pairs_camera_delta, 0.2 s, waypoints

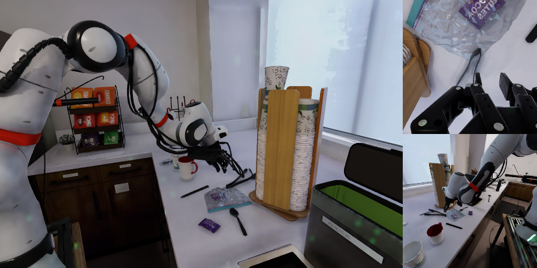R 92 165 917, 35 82 45, -79 -1 62, 32. Camera 512, -4 -96 -27

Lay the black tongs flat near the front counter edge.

position x=+70 y=-3 z=+57 rotation rx=+0.5 ry=-3.6 rz=-2.0 grip=-1
